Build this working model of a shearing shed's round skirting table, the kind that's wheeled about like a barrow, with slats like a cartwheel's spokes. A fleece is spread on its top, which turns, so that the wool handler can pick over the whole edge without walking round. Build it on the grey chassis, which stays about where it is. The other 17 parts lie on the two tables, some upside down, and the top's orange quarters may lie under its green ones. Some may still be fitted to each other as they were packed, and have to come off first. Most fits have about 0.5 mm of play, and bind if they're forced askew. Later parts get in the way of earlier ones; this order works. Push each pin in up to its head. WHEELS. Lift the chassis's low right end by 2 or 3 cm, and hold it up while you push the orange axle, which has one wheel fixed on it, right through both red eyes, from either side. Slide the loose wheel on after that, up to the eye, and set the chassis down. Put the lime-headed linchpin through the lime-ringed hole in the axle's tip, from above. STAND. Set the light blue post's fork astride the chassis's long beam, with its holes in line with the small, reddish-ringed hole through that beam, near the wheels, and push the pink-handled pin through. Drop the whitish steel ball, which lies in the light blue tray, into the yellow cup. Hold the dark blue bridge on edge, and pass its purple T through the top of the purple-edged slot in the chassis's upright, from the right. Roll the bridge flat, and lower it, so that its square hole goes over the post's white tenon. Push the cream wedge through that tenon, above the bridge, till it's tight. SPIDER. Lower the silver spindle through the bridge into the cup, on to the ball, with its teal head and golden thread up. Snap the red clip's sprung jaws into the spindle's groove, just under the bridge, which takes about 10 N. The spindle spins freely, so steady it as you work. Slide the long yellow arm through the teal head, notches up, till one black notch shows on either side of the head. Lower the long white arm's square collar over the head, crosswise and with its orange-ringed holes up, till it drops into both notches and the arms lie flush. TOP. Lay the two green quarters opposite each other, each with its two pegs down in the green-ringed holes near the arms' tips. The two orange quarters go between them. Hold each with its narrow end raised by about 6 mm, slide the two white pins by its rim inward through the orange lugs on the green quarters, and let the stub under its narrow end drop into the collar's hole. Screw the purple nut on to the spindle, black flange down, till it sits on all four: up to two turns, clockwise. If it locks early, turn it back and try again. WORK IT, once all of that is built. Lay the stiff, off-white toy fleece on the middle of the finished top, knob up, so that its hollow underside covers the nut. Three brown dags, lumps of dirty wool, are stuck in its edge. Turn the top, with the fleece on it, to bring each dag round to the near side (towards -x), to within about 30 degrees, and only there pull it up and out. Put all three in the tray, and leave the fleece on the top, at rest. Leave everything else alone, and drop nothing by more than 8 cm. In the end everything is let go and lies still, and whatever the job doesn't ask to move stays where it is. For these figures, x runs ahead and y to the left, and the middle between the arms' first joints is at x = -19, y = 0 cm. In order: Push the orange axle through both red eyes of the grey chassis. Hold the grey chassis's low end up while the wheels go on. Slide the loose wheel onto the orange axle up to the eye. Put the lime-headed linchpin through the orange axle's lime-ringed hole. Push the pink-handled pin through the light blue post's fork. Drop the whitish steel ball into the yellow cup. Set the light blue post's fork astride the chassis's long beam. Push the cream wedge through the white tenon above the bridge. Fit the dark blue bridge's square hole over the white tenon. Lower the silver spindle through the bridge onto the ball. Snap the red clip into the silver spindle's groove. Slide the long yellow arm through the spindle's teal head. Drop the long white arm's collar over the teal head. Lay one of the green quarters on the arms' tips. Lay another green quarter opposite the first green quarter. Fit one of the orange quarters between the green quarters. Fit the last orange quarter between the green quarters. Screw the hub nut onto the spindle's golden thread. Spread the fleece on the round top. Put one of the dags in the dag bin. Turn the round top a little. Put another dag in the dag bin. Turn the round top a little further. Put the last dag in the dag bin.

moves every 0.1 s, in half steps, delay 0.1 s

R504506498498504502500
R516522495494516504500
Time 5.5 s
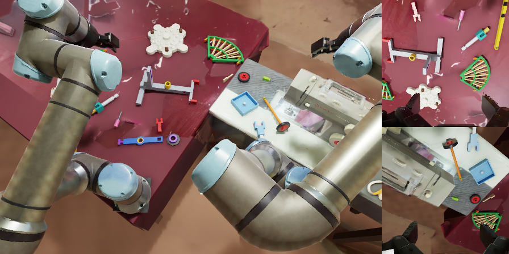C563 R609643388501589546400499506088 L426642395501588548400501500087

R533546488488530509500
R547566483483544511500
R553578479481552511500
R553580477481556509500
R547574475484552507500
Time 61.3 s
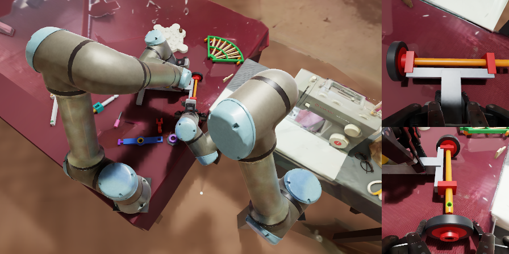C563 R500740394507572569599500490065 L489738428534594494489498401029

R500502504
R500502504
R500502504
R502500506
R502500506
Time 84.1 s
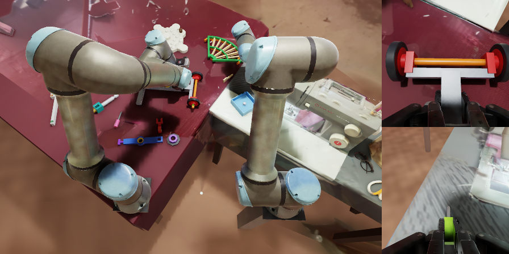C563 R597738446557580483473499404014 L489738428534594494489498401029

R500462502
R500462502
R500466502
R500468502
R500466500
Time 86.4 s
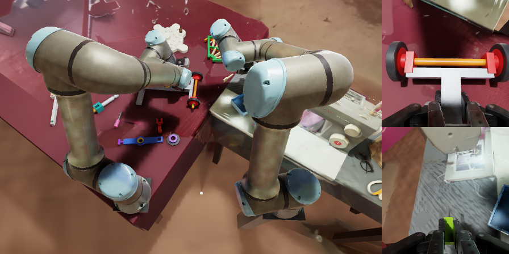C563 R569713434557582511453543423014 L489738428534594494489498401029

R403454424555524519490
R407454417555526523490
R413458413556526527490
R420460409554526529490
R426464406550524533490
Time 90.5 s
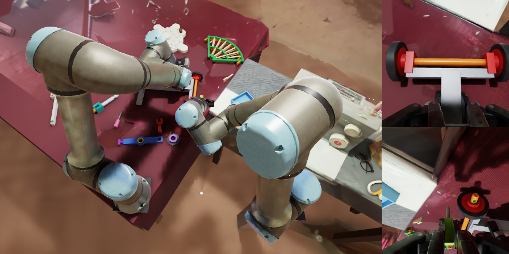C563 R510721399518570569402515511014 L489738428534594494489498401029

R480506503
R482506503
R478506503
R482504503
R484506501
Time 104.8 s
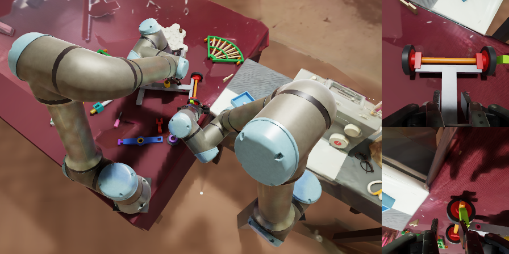C563 R505722392518569571402515510032 L485726429533594494489498401034

R500492500
R500492502
R500492502
R498492502
R498490500
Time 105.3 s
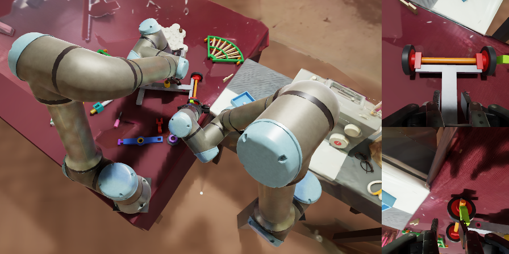C563 R505721392518569571402515510032 L485726429533594494489498401034

R498492502
R498494500
hold
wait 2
L494494492500496500500
L476474469500486502500
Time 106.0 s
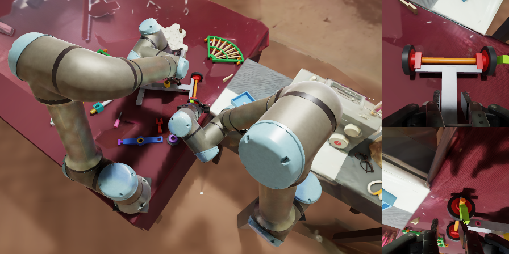C563 R505720392518568571402515510032 L485726429533594495489498401034

L450452437498470506500
L428438408498456508500
L415438389498446508500
L411448383500444506500
L415464389500446506500
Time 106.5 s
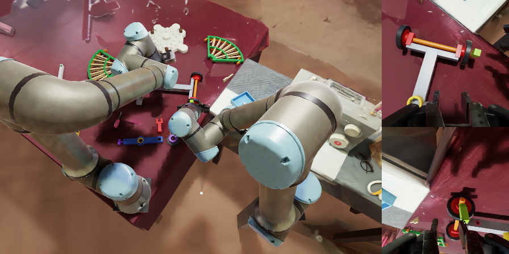C563 R505720392518568571402515510032 L472715412529596503518498402034

L428480408500456504500
L452492439500470502500
L478500471500488502500
L494504492
hold
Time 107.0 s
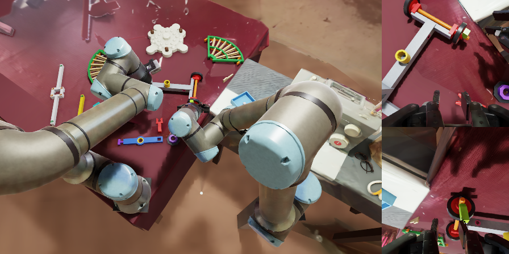C563 R505720392518568571402515510032 L461711397525596511542499409034

hold
hold
L484508497500492500500
L444524493500472500500
L387544483500444500500
L342560465502420500500
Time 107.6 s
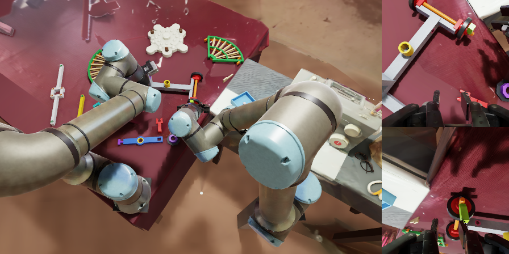C563 R505720392518568571402515510032 L455713396524596513551499414034

L318568443504404500500
L317570425506400500500
L337562413506406498500
L371550417506424498500
L418532441504450498500
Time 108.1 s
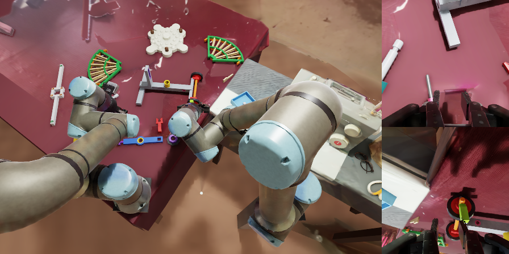C563 R505720392518568571402515510032 L417728382510595528595500468034

L462514472502478500500
L492502494500494500500
hold
hold
hold
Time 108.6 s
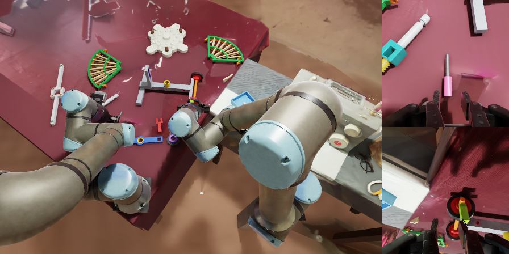C563 R505720392518568571402515510032 L410731376505595531599500483034

hold
R508504508496500498500
R529512524488500493500
R563524548471500488500
R596532564457500486500
R624534569445500489500
R644532560440500496500
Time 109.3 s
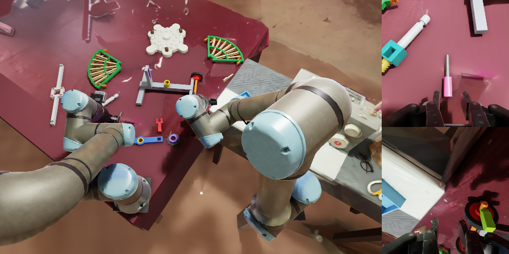C563 R517725400523579557403523507032 L410731376505595531599500483034

R657524545438500504500
R658514527439500514500
R647502509445500523500
R628490496454500531500
R603482488466502532500
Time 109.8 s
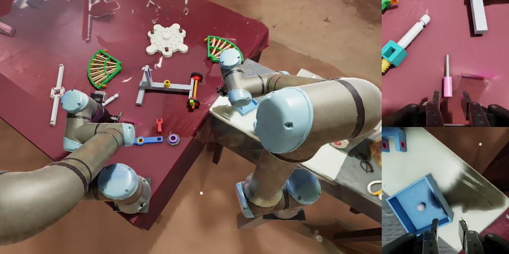C563 R550729408515598515401516496032 L410731376505595531599500483034

R577480487476502527500
R546484491487502517500
R520492497494500508500
R504496500
hold
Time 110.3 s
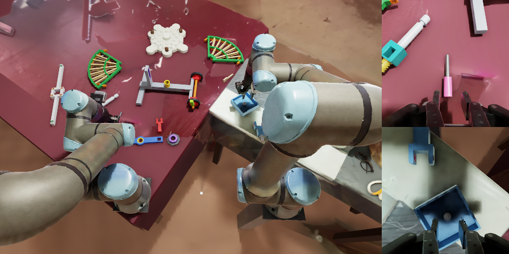C563 R563726406500600500400500496032 L410731376505595531599500483034

hold
hold
R502506500 L500512502504500500500
R500514502 L500524506506498500500
R500518502 L500530506506498500500
R498526500 L500530508504498498500
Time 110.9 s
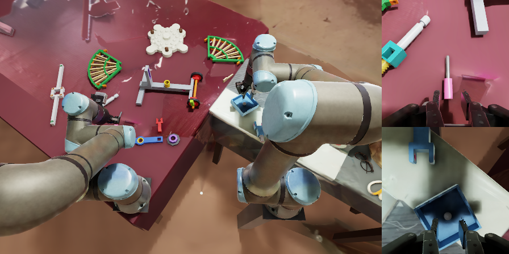C563 R564727406500600501400500496032 L410733377505594533599500484034

R498532500 L500530508504498498500
R498538500 L500534508504498498500
R498536500 L500532508504498500500
R498524498 L500522504
R498524498 L502518504
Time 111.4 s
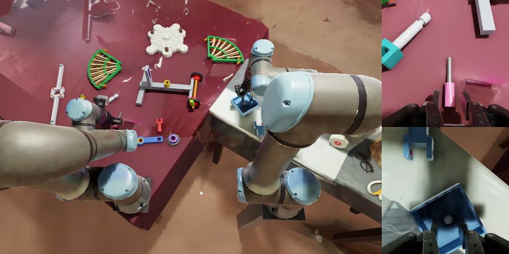C563 R564733407500600501400500496032 L410739380506593537599500485034

R500528498 L502518504
R500536498 L502524506
R500532498 L500520504
R498530498 L500514504
R498522498 L500508500
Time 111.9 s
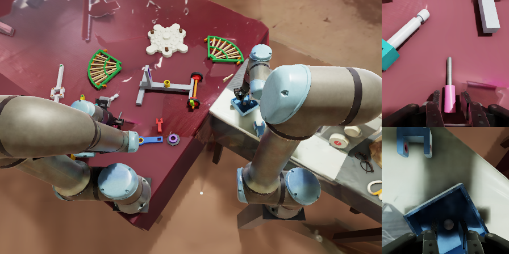C563 R564739407500600501400500496032 L410743381506593537599500485034

R498516498
R500508498 L500500498500500500466
R500506498 L500500498500500500466
L500500498500500500467
L500502498500500500482
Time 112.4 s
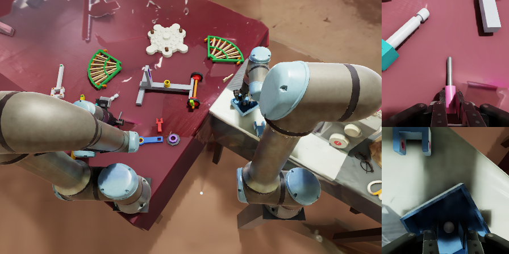C563 R564741407500600501400500496032 L410744381506593537599500485016

L500502500500500500484
L500500500500500500484
L500500498500500500484
hold
hold
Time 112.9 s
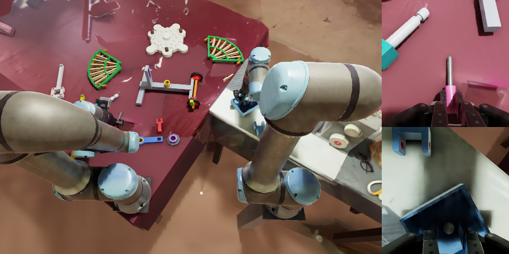C563 R564742407500600500400500496032 L410744381506593537599500485016

hold
hold
R500500500498500500468 L500496500
R500500500498500500468 L500492500
R500494500500500500470 L500480502
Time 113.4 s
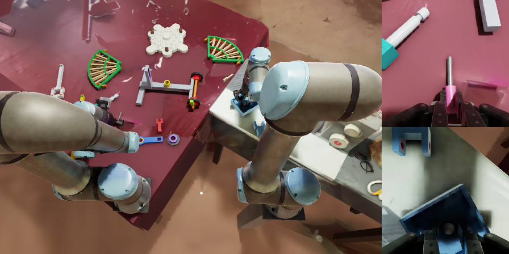C563 R564742407500600500400500496023 L410743381506593537599500485016

R500490502502500500485 L500472502
R500488502500500500485 L500468502
R500492500500500500485 L500478502
R500482500 L500476502
R500472500 L500474502
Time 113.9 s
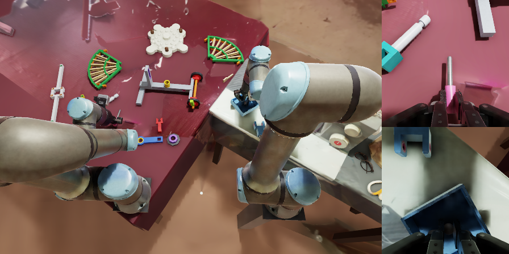C563 R564740407500600500400500496016 L410739381506593537599500485016

R500464500 L500464502
R500464502 L500466502
R500470502 L500468502
R500470502 L500474502
R500468502 L500476502
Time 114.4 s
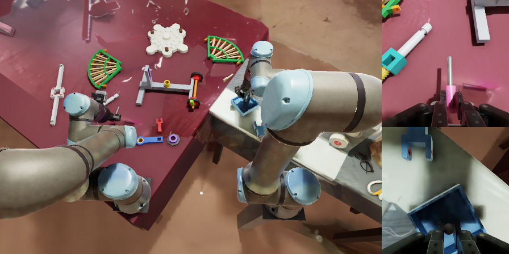C563 R563734407500600500400500496016 L410732381506593537599500485016

R500466502 L500478502
R500478502 L500486500
R500490502 L500494500
hold
hold
